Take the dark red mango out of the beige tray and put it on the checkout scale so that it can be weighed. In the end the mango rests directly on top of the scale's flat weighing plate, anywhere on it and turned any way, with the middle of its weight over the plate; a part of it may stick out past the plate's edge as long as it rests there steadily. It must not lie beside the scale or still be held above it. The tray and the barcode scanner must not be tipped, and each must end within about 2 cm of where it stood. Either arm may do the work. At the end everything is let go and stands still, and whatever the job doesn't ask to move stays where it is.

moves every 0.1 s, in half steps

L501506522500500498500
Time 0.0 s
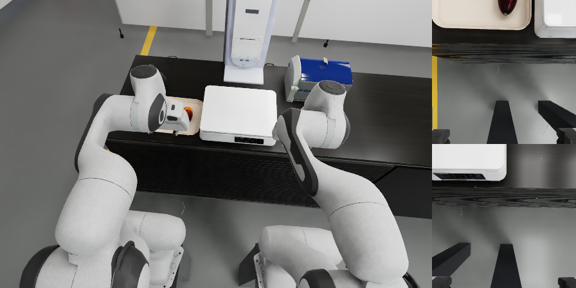C557 R579691370497600502600503492078e569634249 L458690381502600502600498492079e445634261

L502514546500502494500
L504526580497504490500
L506538610495504486500
L509552636491506482500
L512562654491506482500
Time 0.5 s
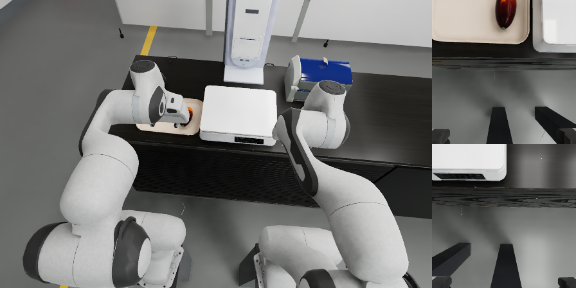C557 R579691370497600502600503492078e569634249 L458694394507600503599493491079e446630273

L513572664491508482500
L513578668491508482500
L513584666491508482500
L513588664491508482500
L510594660493508482500
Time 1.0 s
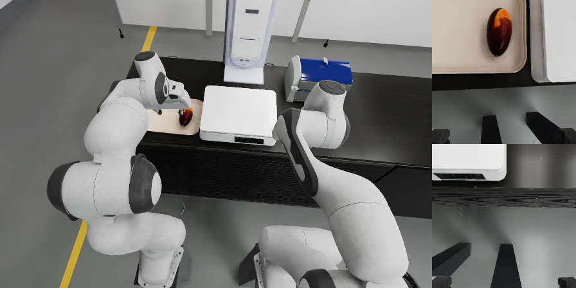C557 R579691370497600502600503492078e569634249 L459707420517599499598483488079e448626304

L510598656493508482500
L510606650495508482500
L510610646495508482500
L509614634495508482500
L507612626497508482500
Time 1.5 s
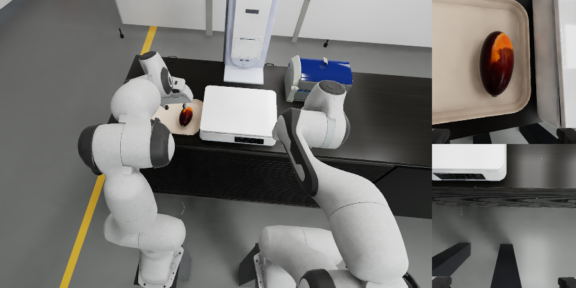C557 R579691370497600502600503492078e569634249 L461726442527596495595473486079e451632332

L502602608497508482500
L499592594497506482500
L500572572499506484500
L503554556499506484500
L504530538499506488500
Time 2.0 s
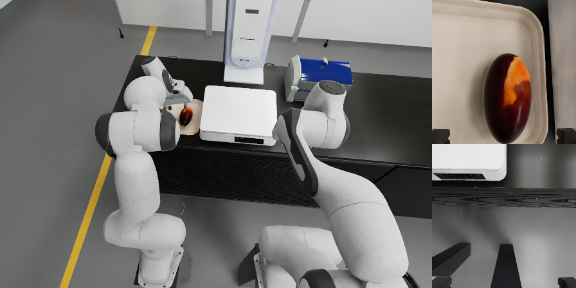C557 R579691370497600502600503492078e569634249 L461740455533594493593466484079e452642348

L503514526499504490500
L503504516500504492500
L505500510498502492500
L504500506498502492500
L504502504498502492500
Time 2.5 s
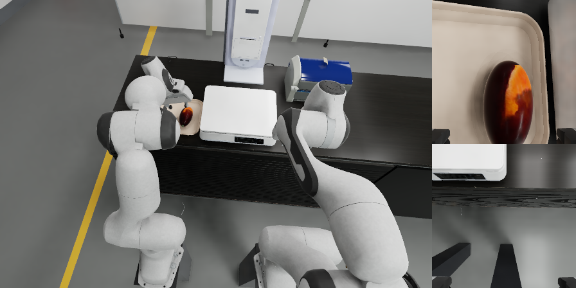C557 R579691370497600502600503492078e569634249 L462741457535593494592464483079e452644351

L502504504498502494500
L500506504
L500504502
hold
hold
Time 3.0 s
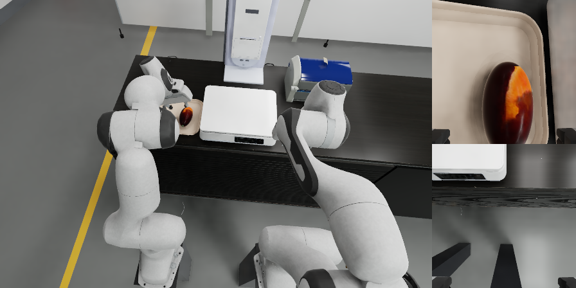C557 R579691370497600502600503492078e569634249 L462742458537593492591462483079e451645352

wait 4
L510514497500502496500
L520528497500504492500
L526548495500504494500
L528564495
L526570495
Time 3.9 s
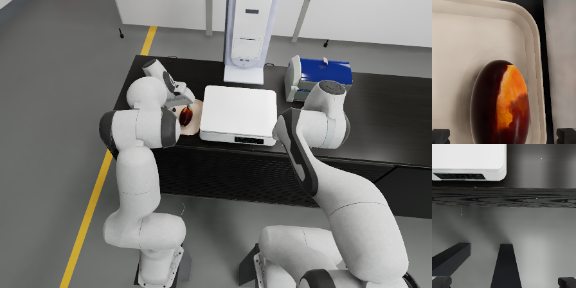C557 R579691370497600502600503492078e569634249 L466747457540591490589459481079e452647354

L524570497
L520558497
L516546497
L510532497
L506522498
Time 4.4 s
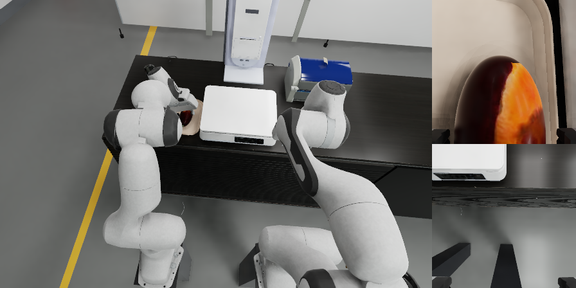C557 R579691370497600502600503492078e569634249 L469756456541591489589458481079e452650357

L504516498
L504512498
L502510498
L502510498
L502510498504498504495
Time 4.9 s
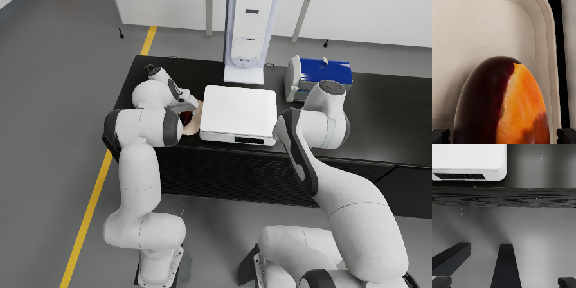C557 R579691370497600502600503492078e569634249 L469757456541591490589458481076e453650357

L502508498504498502495
L504504498502500502493
L502500498500500502493
L500498498500500500493
L498496498500500500493
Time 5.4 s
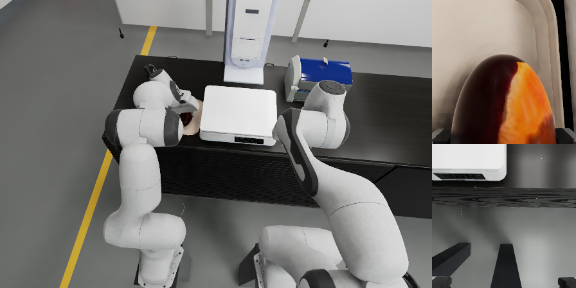C557 R579691370497600502600503492078e569634249 L470758456540591491589459481064e453650357

L496496498500500500495
L496496498500500500495
L496480498500500500493
L498466498500500500495
L502438498500500500495
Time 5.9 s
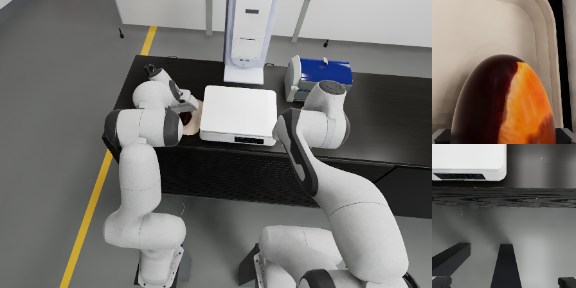C557 R579691370497600502600503492078e569634249 L469757457540591492589459481062e453650357

L506416496498500500506
L514390491
L519372487
L527370487494500502500
L531374488492500504500
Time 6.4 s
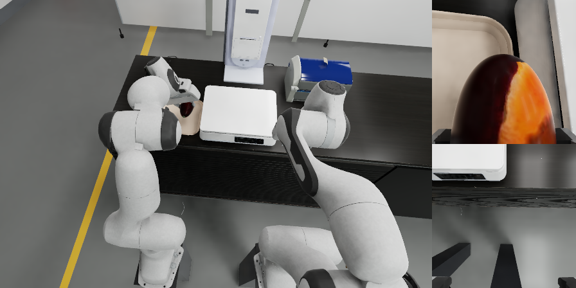C557 R579691370497600502600503492078e569634249 L472739457542590494588457479062e453643350

L533396488492500506500
L534418490492498506500
L522452493492498508500
L508476494492498508500
L498492496490498507500
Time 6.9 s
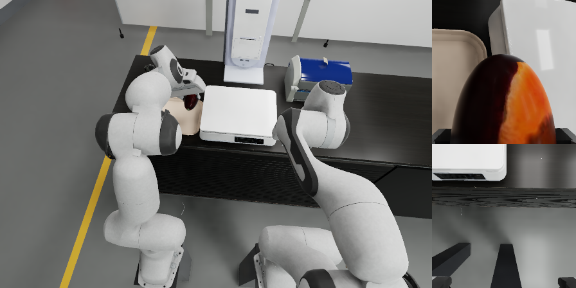C557 R579691370497600502600503492078e569634249 L479724456542590495588457479062e454639344

L494498496490498507500
L492498498490498507500
L492498498492498506500
L494498502494500506500
L496498504
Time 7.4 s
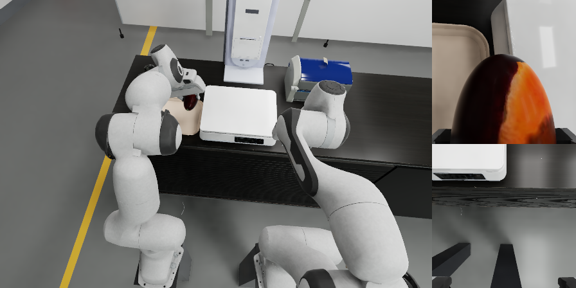C557 R579691370497600502600503492078e569634249 L478724455540591492589459481062e454639344

L498500504
L498502506
L500504504
L500504504
hold
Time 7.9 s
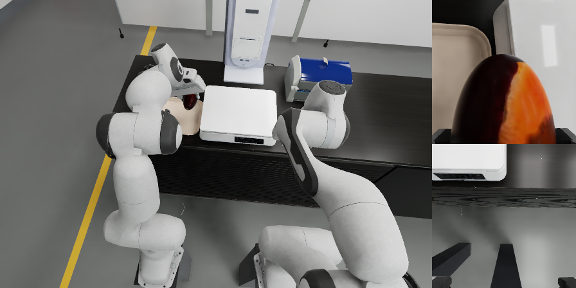C557 R579691370497600502600503492078e569634249 L478724455539592491590460481062e454640345

hold
hold
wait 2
L530494494
L558488493
L584484490
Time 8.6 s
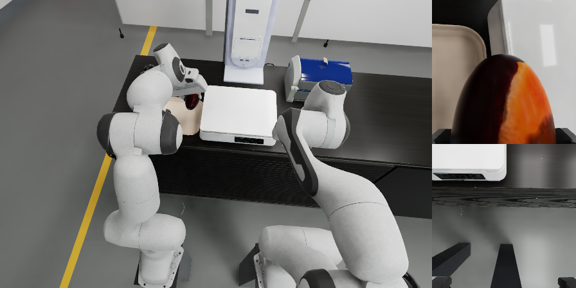C557 R579691370497600502600503492078e569634249 L480724455540591491589459481062e454640345

L598482489
L602482489
L576486492
L574488492
L576490494504496502500
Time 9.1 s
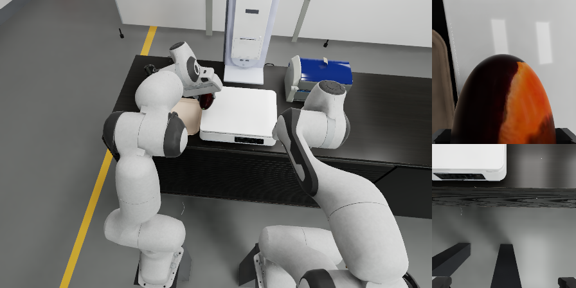C557 R579691370497600502600503492078e569634249 L498721453540591489589458480062e459640345

L586492493504496502500
L572494496504496502500
L576498498506496502500
L580504500506496502500
L590508499506496502500
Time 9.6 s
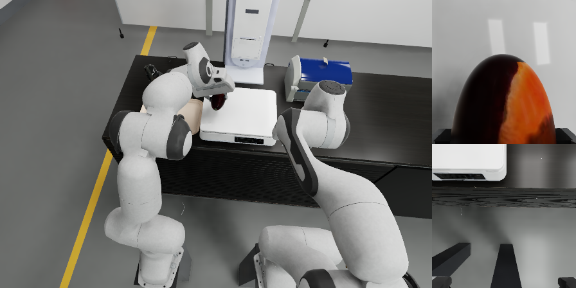C557 R579691370497600502600503492078e569634249 L513719451541591489589458481062e462640344

L574510502504496502500
L566532505
L556552507504496502500
L538566508504496502500
L526572509504498502500
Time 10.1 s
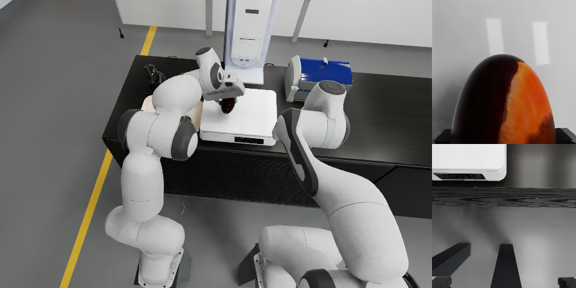C557 R579691370497600502600503492078e569634249 L523725450540591489589458481062e465642347

L516558507
L508544508506498502500
L506526506506498502500
L506516504506498500500
L506510502506498500500
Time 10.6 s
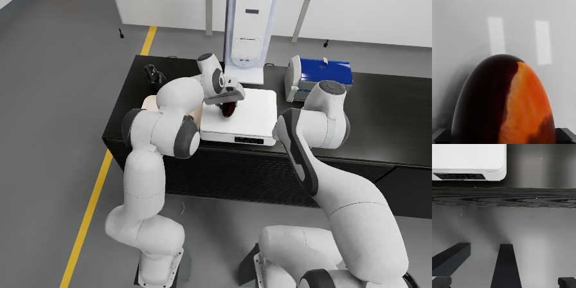C557 R579691370497600502600503492078e569634249 L524732451540591488589459482062e467645349

L506508502506500500500
L506506502506500500516
L506506502506500500516
L506506502506500500512
L506506502506500500500
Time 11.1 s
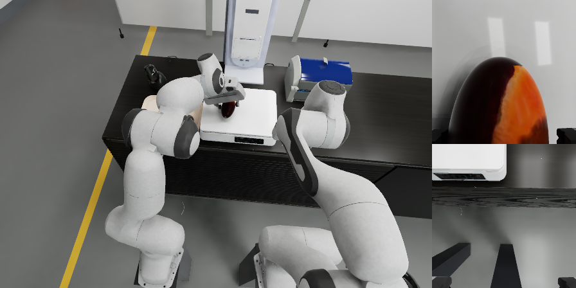C557 R579691370497600502600503492078e569634249 L524732451540591489589459482079e467645349

L506508500
L504508498
L492488498
L480468499
L466432502
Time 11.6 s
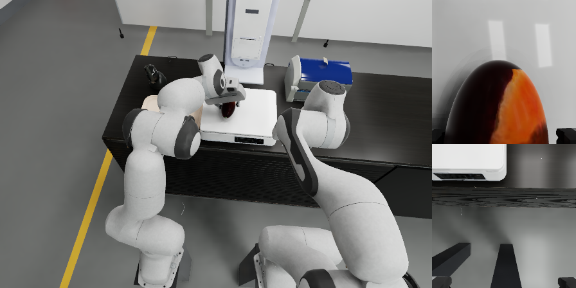C557 R579691370497600502600503492078e569634249 L524732452540591491589459481078e467644349

L454402500
L445380491
L439370485
L443386479
L449406477
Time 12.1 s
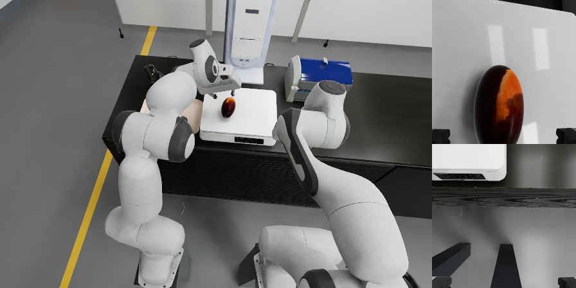C557 R579691370497600502600503492078e569634249 L518715452541591493589459481078e463640343

L465442480
L477468483
L485486487496502502500
L487494487494502504500
L487494487494502504500
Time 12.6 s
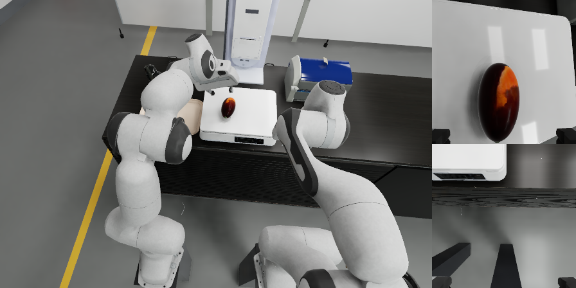C557 R579691370497600502600503492078e569634249 L515709451541591493589459481078e462637340

L487494487494502502500
L489492491
L492490494
L494492496
L500494498
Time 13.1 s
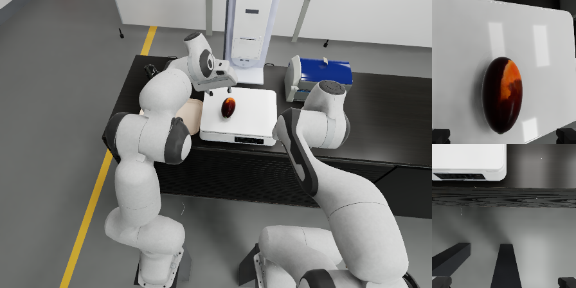C557 R579691370497600502600503492078e569634249 L513708450540591491589459481078e461637340

hold
L504500500
L504502500
hold
hold
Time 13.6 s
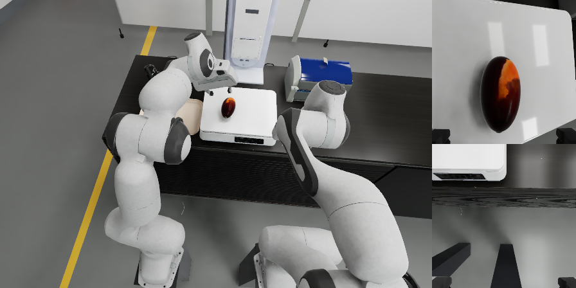C557 R579691370497600502600503492078e569634249 L513707449540591491589459480078e461637340

hold
hold
hold
hold
hold
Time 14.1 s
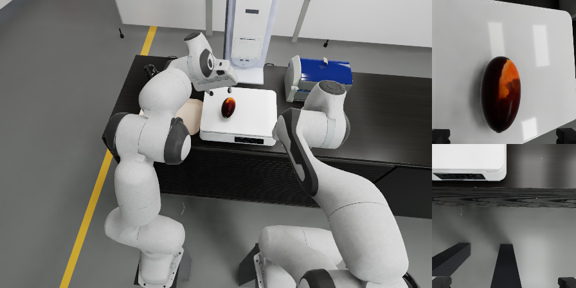C557 R579691370497600502600503492078e569634249 L513707449540591491589459481078e461637340

hold
hold
hold
hold
hold
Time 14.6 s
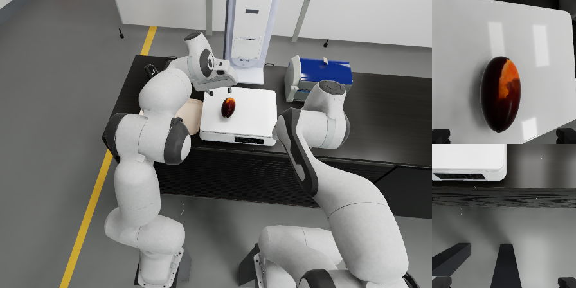C557 R579691370497600502600503492078e569634249 L513707449540591491589459481078e461637340

done
